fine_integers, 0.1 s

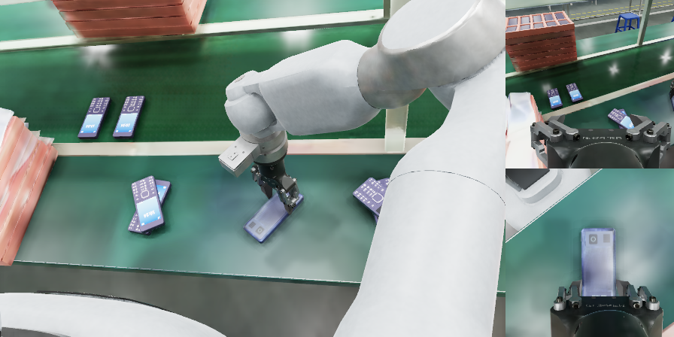R 439 -16 18, -7 5 -100, 60 80 -1, 54. L 300 464 325, 75 -31 -58, -39 -92 -2, 102. Camera -2 -214 863, 51 26 -82, 14 -97 -22
43922,-1574,1821,-9617,-29006,-351,5399,29977,46388,32482,25985,-5441,13475,10180

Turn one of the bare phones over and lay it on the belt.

44369,-1360,5117,-9671,-29062,-486,4164,29977,46388,32482,25985,-5441,13475,10180
